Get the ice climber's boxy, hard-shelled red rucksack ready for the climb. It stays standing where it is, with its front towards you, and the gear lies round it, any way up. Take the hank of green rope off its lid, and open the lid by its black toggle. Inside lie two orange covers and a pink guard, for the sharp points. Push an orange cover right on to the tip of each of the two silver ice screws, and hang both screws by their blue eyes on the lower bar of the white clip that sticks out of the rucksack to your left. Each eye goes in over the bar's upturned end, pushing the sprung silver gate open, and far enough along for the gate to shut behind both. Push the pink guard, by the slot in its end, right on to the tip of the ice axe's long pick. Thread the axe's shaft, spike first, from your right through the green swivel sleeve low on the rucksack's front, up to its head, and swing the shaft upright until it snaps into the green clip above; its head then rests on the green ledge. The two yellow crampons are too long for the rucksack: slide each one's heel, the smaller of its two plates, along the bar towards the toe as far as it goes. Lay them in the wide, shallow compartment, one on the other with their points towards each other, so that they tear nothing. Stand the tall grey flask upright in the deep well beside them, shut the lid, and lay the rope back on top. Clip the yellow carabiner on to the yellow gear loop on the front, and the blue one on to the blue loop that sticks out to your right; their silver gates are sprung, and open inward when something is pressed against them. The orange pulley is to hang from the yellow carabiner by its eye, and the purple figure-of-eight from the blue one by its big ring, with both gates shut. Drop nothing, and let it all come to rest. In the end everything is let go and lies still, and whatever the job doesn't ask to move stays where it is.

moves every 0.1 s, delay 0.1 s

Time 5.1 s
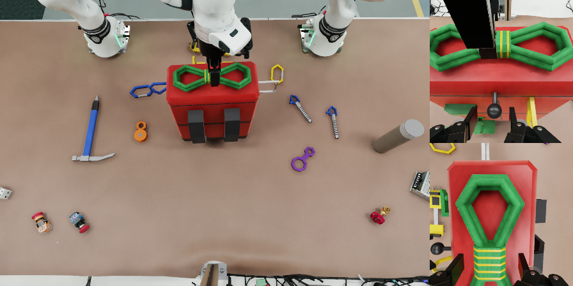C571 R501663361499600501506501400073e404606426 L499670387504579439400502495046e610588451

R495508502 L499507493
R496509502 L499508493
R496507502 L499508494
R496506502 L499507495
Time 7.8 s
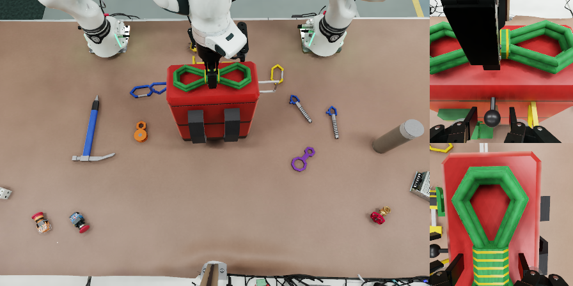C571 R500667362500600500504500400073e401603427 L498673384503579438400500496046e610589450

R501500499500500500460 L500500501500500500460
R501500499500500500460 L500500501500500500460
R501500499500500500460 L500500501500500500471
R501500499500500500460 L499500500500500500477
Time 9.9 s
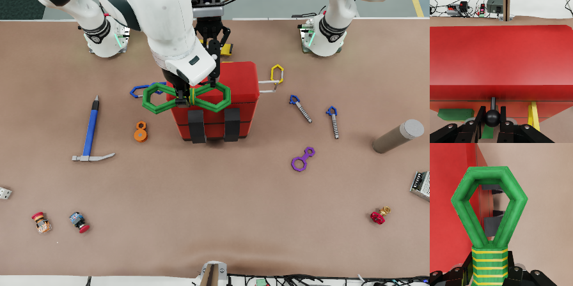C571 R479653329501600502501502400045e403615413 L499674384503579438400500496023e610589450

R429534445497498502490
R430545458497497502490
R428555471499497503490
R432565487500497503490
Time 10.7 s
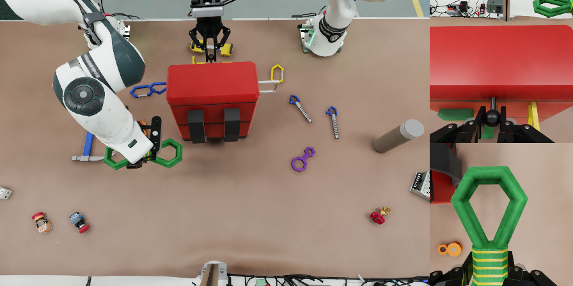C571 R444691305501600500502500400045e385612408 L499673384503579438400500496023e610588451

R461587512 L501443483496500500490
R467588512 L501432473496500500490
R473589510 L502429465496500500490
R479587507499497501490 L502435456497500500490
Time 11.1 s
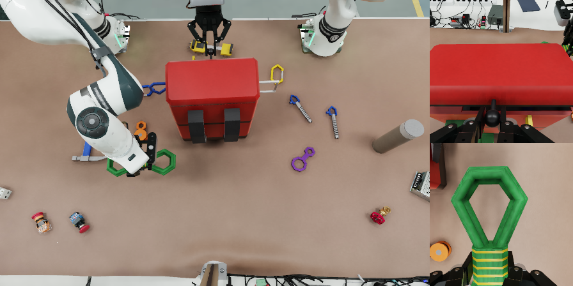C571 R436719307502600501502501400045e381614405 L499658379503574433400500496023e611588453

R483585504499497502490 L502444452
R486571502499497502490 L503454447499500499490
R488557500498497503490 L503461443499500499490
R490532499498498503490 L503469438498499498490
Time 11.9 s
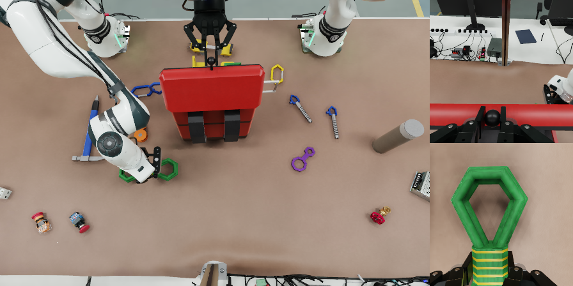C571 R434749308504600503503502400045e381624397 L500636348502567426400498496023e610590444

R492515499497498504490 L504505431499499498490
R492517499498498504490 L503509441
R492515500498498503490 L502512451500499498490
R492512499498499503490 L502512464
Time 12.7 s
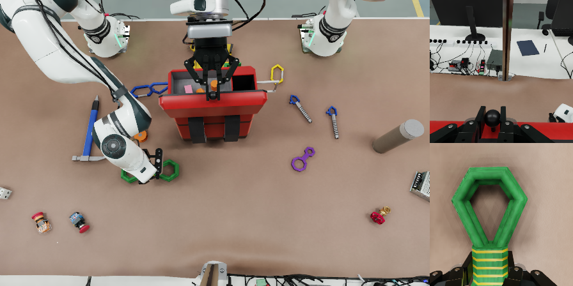C571 R434755309503600503503502400045e382627396 L501638327502564423400499496023e607595431

R492502497498498504490 L501511478
R492501497498499503490 L501510481
R492501497498499503490 L501509484
R494501498498499503490 L500507487
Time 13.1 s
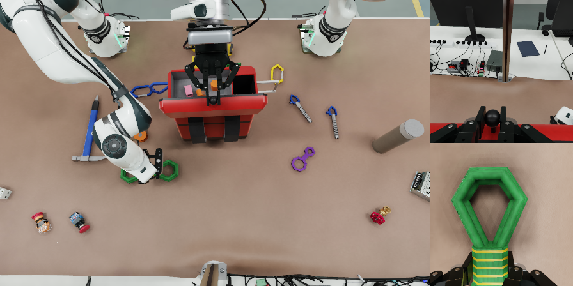C571 R433756308502600502504502400045e382627396 L501639324502564423400499496023e606596430

R496500499 L500507489
R497500500 L500506490
R497500501 L500506491
R497500501 L500505493
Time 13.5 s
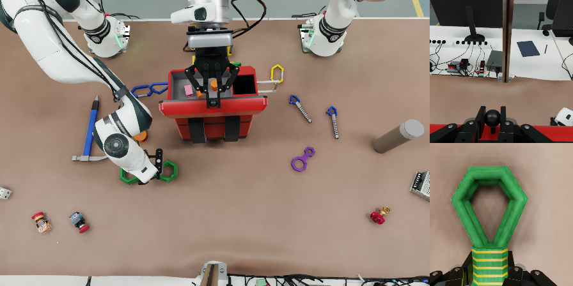C571 R433756308500600501505501400045e383627396 L501640322503564424400499496023e606596428

R497500501 L500503497
R497500502
R498500502 L500499503
R499500503 L500499504
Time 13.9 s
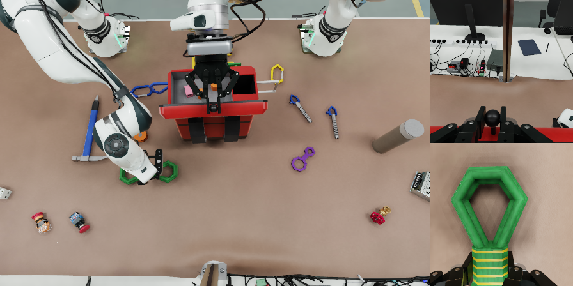C571 R432756307500600500505500400045e383627396 L501641320504565424400500495023e605598426

R499500503 L500499504
R499500503 L500499503
R499500503 L500499503
R499500503 L500499503
R499500503 L500499503
R499499503 L500499503
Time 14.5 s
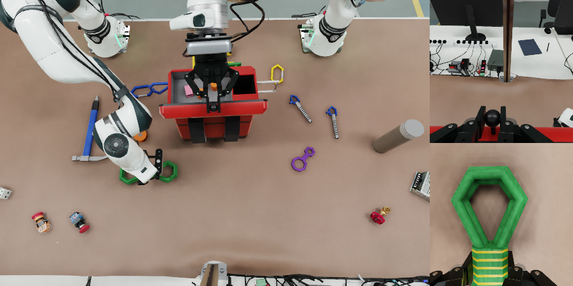C571 R432756307500600500505500400045e383627396 L501641320504565424400501495023e605598427

R499499503 L500499503
R499499502 L500499503
R500499502 L500500503
L500500503
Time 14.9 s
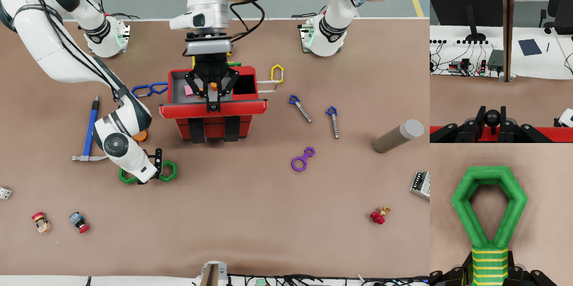C571 R432756308500600500505500400045e383626396 L501641321504565424400501495023e605597427

L500500502
hold
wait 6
R501500500500500500525 L500501500500500501524
R501500500500500500525 L500501500500500501524
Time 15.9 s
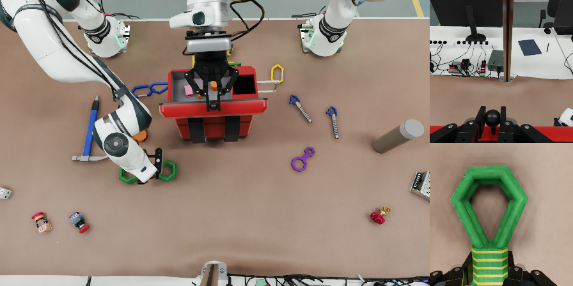C571 R432756308500600500505500400045e383626396 L501641321504565424400501496023e605597427

R501500500500500500525 L500501500500500501524
R501499499500500499518 L501501499500499501516
R502499498500500499505 L503500497
R502499498 L503499496
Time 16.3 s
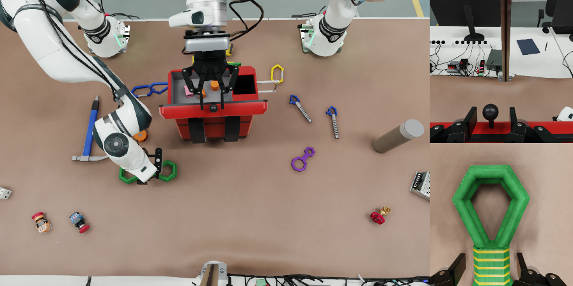C571 R431756309499600501505501400069e383626396 L500641322503565424400501497047e605597427

R502499498 L503499496
R502499498 L503499497
R501499498 L502499498
R501499498
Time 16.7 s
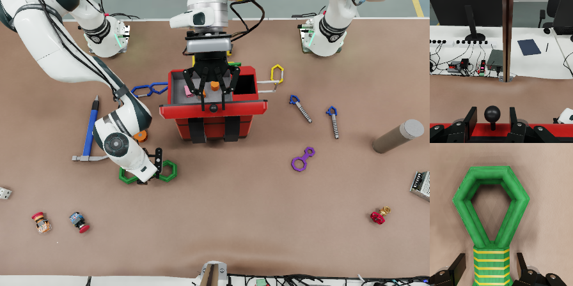C571 R432756309500600501505501400069e383626396 L501641321503565424400500496047e606597427

R501500498
hold
R501491499 L499492509
R501483499 L498484519
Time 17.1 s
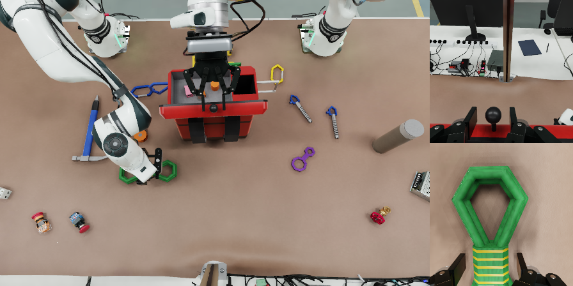C571 R432755308500600501504501400069e382626397 L502641321504565424400500495047e606596428

R501475500 L510483528500500500540
R500470501 L524486534500500499540
R499477503 L553498536500500498540
R499487504 L576509534499501497530
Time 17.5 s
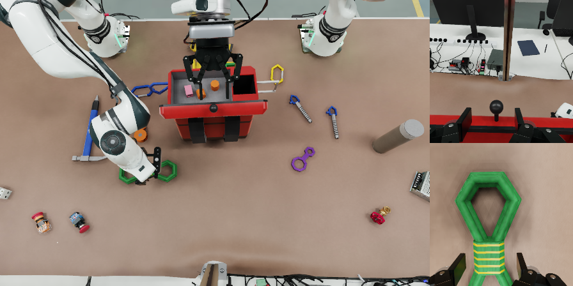C571 R432748307500600499505499400069e382623398 L504636329502566425400497495073e609593437

R499496505 L596519531502503492517
R500502506 L608524529505505487505
R500503506 L610525528510509483500
R500503506 L605524527513512482500
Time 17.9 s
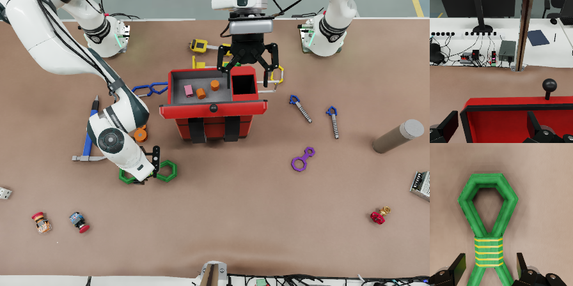C571 R432746307500600499504499400069e382622399 L532642335504571430400505499090e618586459

R500502505 L598525526515515482500
R500501503 L591528525516516483500
L586532524517518484500
L583534523518518485500
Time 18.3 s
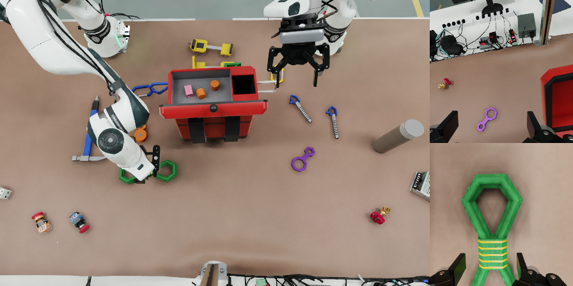C571 R432747308500600501504501400069e382622399 L564649339510580441403522513090e626586475

L582535522518519485500
L582534521518519486500
L582534520519519486500
L581534519519519487500
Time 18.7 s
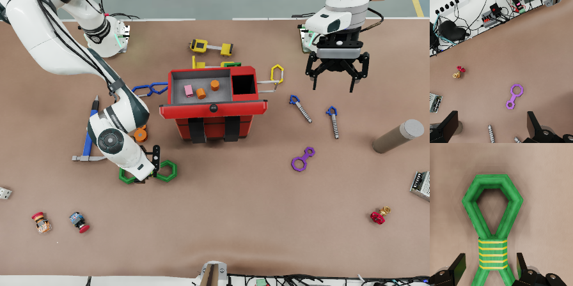C571 R432747308500600501505501400069e382622399 L592659342514588454411531533090e633587481

L580534517519520488500
L579534515520520489500
L580534511520521489500
L581534508520522488500
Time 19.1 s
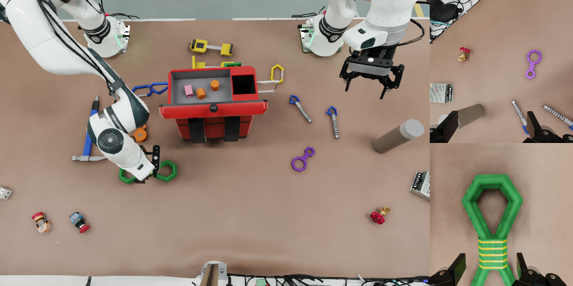C571 R432747308500600501505501400069e382622399 L619670346516593468421532553090e637587481

L583535502520523488500
L586537496521524486500
L587540487523526485500
L587541480525528485500
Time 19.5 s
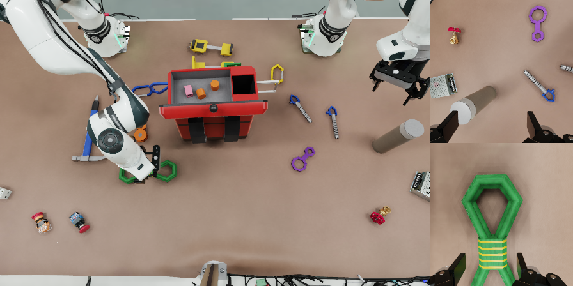C571 R432747308500600501505501400069e382622399 L645680348518597482437526573090e640586475

L580539468527530485500
L573537460529531485500
L554530456527528486500
L537525456524525487500
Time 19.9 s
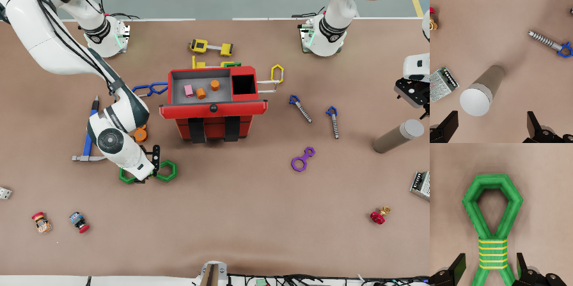C571 R432747308500600501505501400069e382622399 L664690343523597496459514590090e639585461

L519515465517517490500
L509508476512511493500
L503501486508507495500
L500497492505506497500
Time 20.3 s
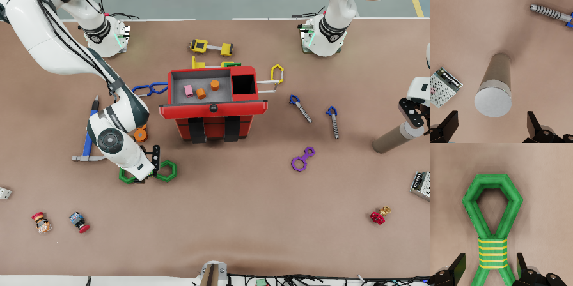C571 R432747308500600501505501400069e382622399 L671696335530595505472504596090e635587443

L499496495504505497500
L498497496504505498500
L498499496504504498500
L499501496503502498500
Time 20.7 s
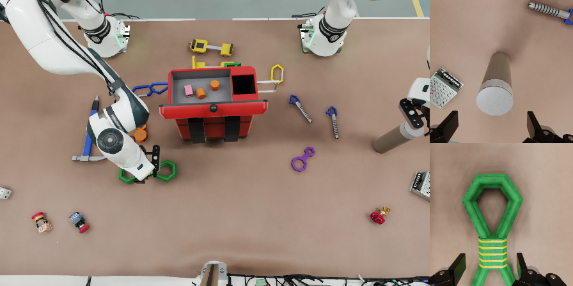C571 R432747308500600501505501400069e382622399 L671694335531595507475501597090e635587442

L501502496
L503503497
L503502498
L503500500
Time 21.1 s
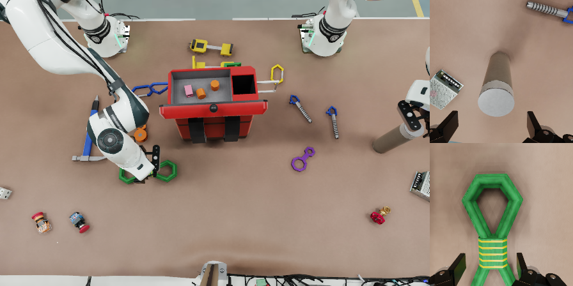C571 R432747308500600501505501400069e382622399 L671695333533594508477499597090e634588440

L502499501
L502498502
L501498502
L501498502
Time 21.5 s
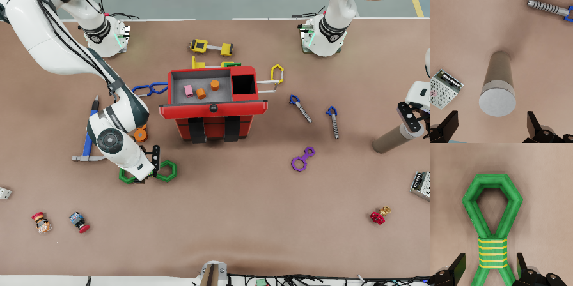C571 R432747308500600501505501400069e382622399 L671695333533594509477499597090e634588439

L501499502
L501499502
L500499502
L500499502
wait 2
L502510503499501500500
L505520504
L504522504
L505526502
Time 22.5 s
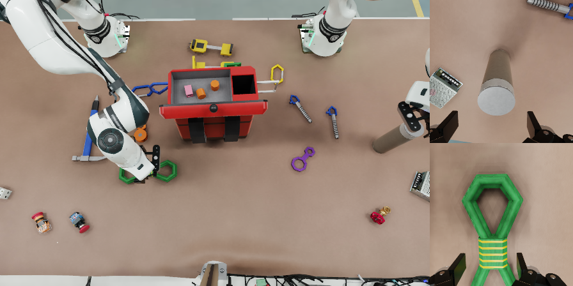C571 R432747308500600501505501400069e382622399 L672697334533594509477499597090e634588439

L506526500
L506525498
L506524497
L505521496
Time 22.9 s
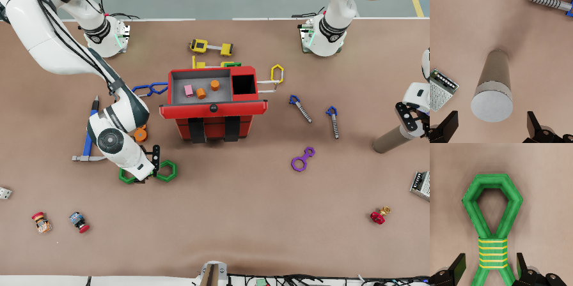C571 R432747308500600501505501400069e382622399 L674702336533594508477499597090e634588438

L505520496
L505519496
L505518496
L504515496
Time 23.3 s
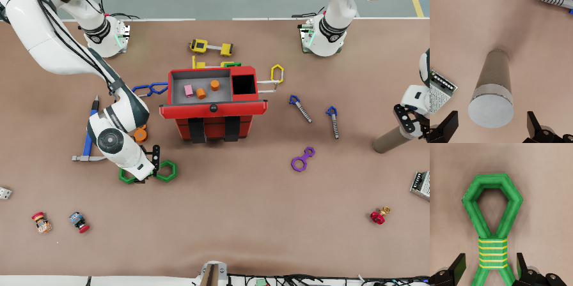C571 R432747308500600501505501400069e382622399 L675705336533594508477499597090e634589437

L503514496
L503513496
L502512496
L502511496
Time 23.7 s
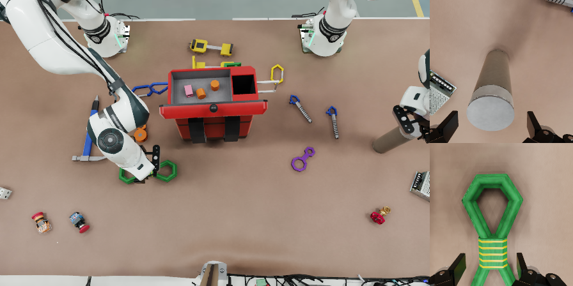C571 R432747308500600501505501400069e382622399 L675706336533594508477499597090e634589436

L502510496
L502510496
L502510495
L502509496
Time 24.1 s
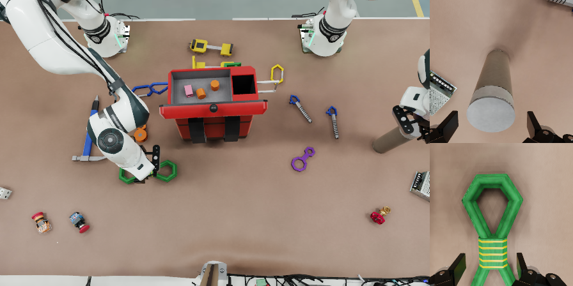C571 R432747308500600501505501400069e382622399 L675707336533594508477500597090e634589436

L501506498
L500503499
L500500499
L500498499
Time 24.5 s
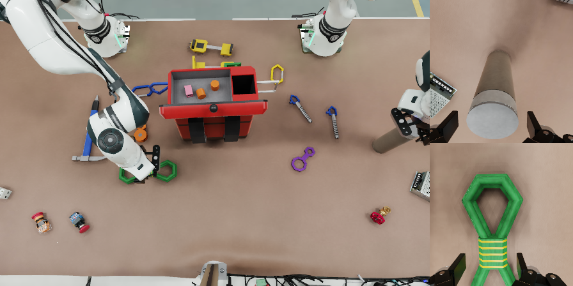C571 R432747308500600501505501400069e382622399 L676710335533594508478500598090e634590434

L500497500
L500497500
L500497500
L500497500
L500497500
L500497500
L500498500
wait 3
L500499501500501500460
L500499501500501500460
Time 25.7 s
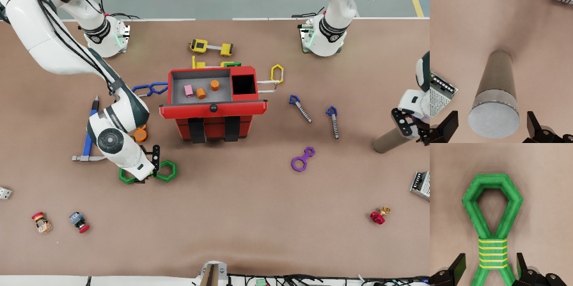C571 R432747308500600501505501400069e382622399 L676709334533594507478500597089e634590434

L499499501500501500460
L499500502501500500460
L499500502501500500460
L499500502501500500460
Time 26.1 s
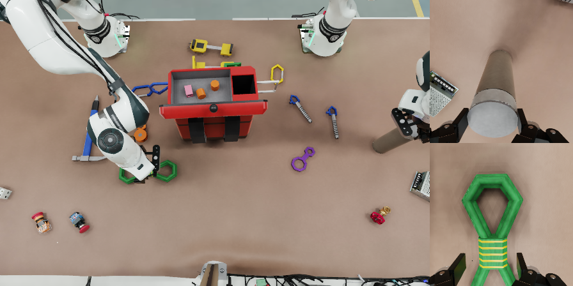C571 R432747308500600501505501400069e382622399 L676709334534594507478501598067e634590434

L499500502501500500460
hold
hold
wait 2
L499490501
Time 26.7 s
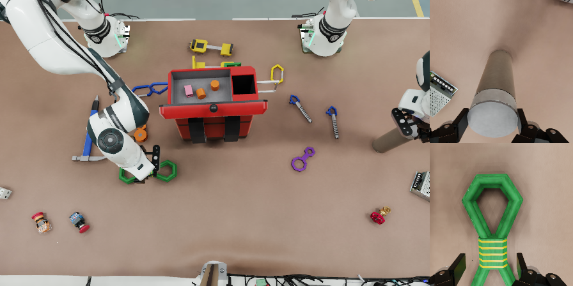C571 R432747308500600501505501400069e382622399 L676709335534594508478500597067e634589435

L499480500
L495466499500506501490
L492453496499511502490
L479435498498518503490
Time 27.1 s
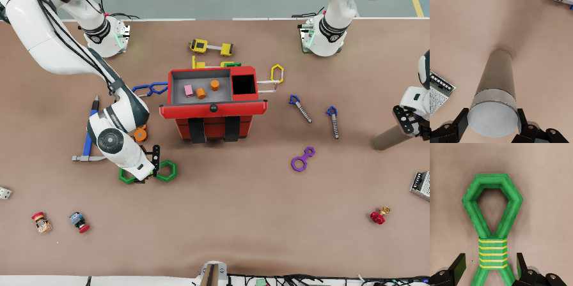C571 R432747308500600501505501400069e382622399 L675705336533594509479498598067e634589437

L467423501498522503490
L453418504498523503490
L443419507498523503490
L437425508498522502490
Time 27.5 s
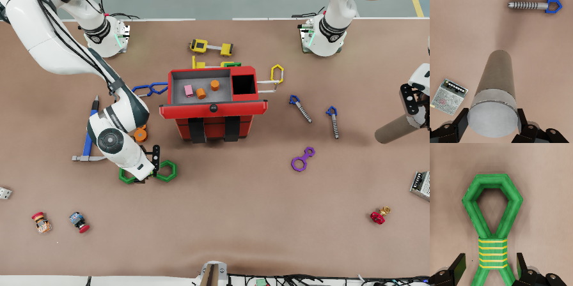C571 R432747308500600501505501400069e382622399 L666685337532595502499498600067e636586450

L434431507498521502490
L431436507498519502490
L429439506499518502490
L425442505499518502490
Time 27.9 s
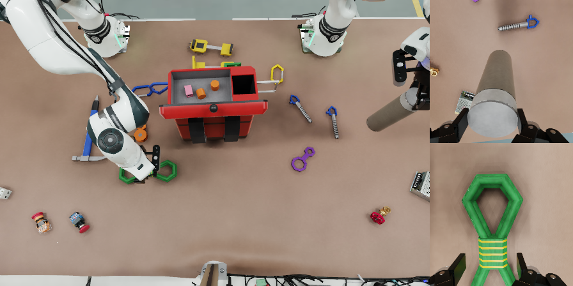C571 R432747308500600501505501400069e382622399 L647664342532595495518499598067e637585464

L421444505499518503490
L417447505500518504490
L415448506500517504490
L414450506500517504490
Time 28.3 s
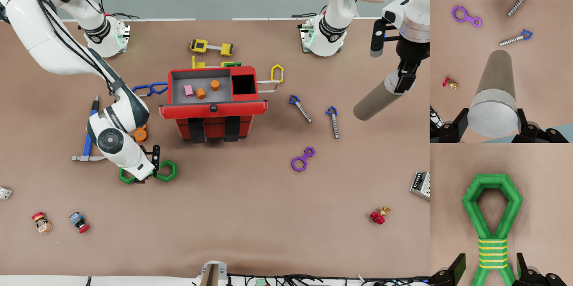C571 R432747308500600501505501400069e382622399 L623646347532594488536500593067e637585469

L413451506501517504490
L411454506501518504490
L410456505502518504490
L407460502502518503490
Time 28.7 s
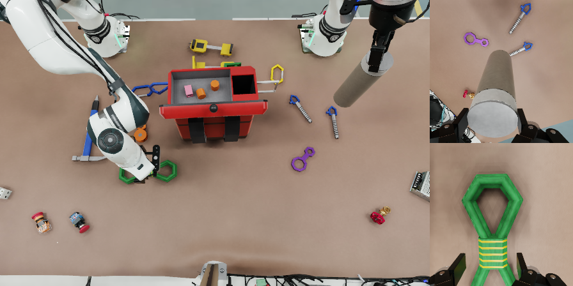C571 R432747308500600501505501400069e382622399 L600631353530593481551501586067e635585469

L404463501503518503490
L401466500503519502490
L398469500503520502490
L397473500503517502490
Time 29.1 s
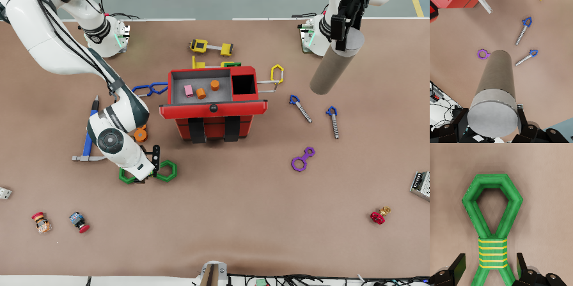C571 R432747308500600501505501400069e382622399 L575619357528593475565501576067e629585463

L396476501503515502490
L396483500503510502490
L395489499503505502490
L403508497502502502490
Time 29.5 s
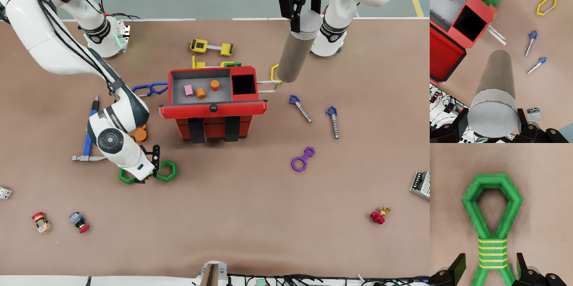C571 R432747308500600501505501400069e382622399 L549612363525593473573500568067e618587453

L409525495502501502490
L432537492502500503490
L454542491502500502490
L473528491
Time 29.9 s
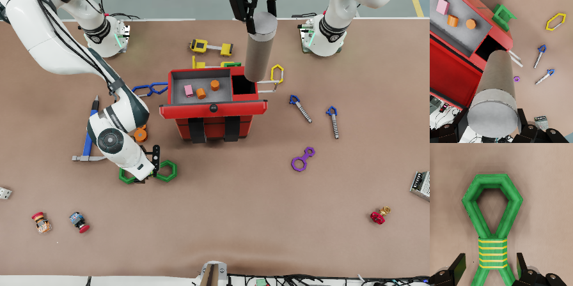C571 R432747308500600501505501400069e382622399 L529621365526593475573498568067e607591443

L483514491500501503490
L488505493499502503490
L489503494499502503490
L489503494499502503490
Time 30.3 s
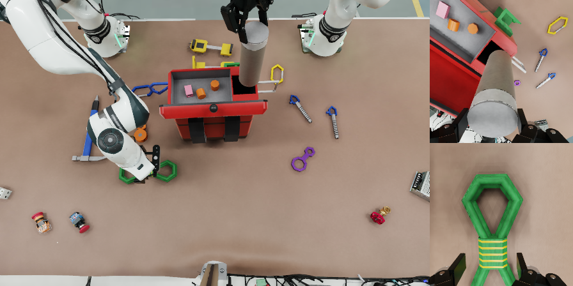C571 R432747308500600501505501400069e382622399 L527624364526593476573498569067e605592441

L489503495499502503490
L491503496
L494504497
L496504499
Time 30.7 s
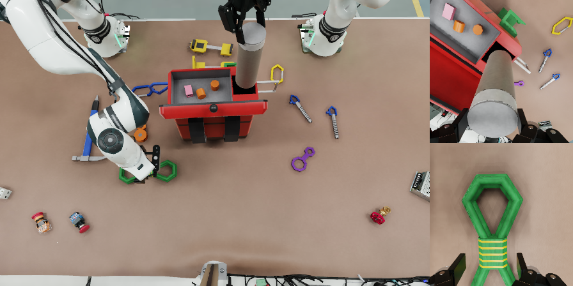C571 R432747308500600501505501400069e382622399 L525624363523594474574500568067e605592441

L498504499
L499503500
hold
hold
